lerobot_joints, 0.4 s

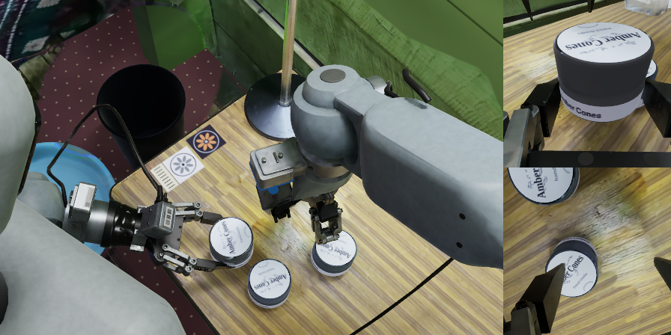R joints -133 -52 88 115 14 -18 -65, 361 -118 96, 0 0 -100, 62 78 0, 77. L joints 93 -47 -5 -126 -13 4 18, 267 -38 73, 46 -84 -29, -88 -48 0, 62. Camera 22 -237 960, 37 25 -89, 55 -83 0
{"right_j1.pos": -132.7, "right_j2.pos": -51.8, "right_j3.pos": 87.7, "right_j4.pos": 115.4, "right_j5.pos": 13.7, "right_j6.pos": -17.8, "right_j7.pos": -64.8, "right_grip.pos": 76, "left_j1.pos": 92.5, "left_j2.pos": -46.9, "left_j3.pos": -4.8, "left_j4.pos": -125.9, "left_j5.pos": -12.7, "left_j6.pos": 3.9, "left_j7.pos": 18.4, "left_grip.pos": 61}

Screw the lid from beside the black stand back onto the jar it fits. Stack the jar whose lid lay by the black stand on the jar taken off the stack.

{"right_j1.pos": -132.2, "right_j2.pos": -46.4, "right_j3.pos": 84.5, "right_j4.pos": 116.3, "right_j5.pos": 10.3, "right_j6.pos": -13.9, "right_j7.pos": -64.3, "right_grip.pos": 77, "left_j1.pos": 88.7, "left_j2.pos": -52.2, "left_j3.pos": 1.0, "left_j4.pos": -126.3, "left_j5.pos": -8.5, "left_j6.pos": 8.8, "left_j7.pos": 17.5, "left_grip.pos": 50}
